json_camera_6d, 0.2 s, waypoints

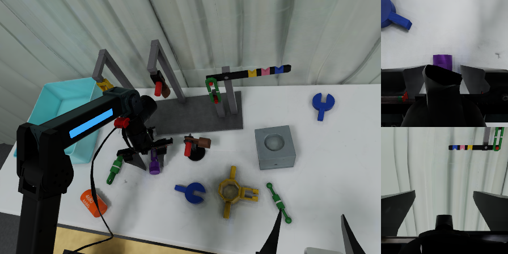R 185 144 387, 18 -85 50, -95 -2 30, 85. L -116 122 787, 26 78 56, -96 21 16, 56. Camera 705, -26 -49 -84
{"right": {"position": [0.185, 0.144, 0.387], "rotation": [0.245, 0.533, 0.810, -0.952, -0.024, 0.304], "gripper": 0.085}, "left": {"position": [-0.116, 0.122, 0.787], "rotation": [-0.001, 0.586, -0.811, -0.964, 0.214, 0.156], "gripper": 0.056}}

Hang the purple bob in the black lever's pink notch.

{"right": {"position": [0.185, 0.144, 0.386], "rotation": [0.245, 0.533, 0.810, -0.952, -0.024, 0.304], "gripper": 0.085}, "left": {"position": [-0.114, 0.122, 0.787], "rotation": [-0.004, 0.594, -0.804, -0.962, 0.217, 0.165], "gripper": 0.057}}
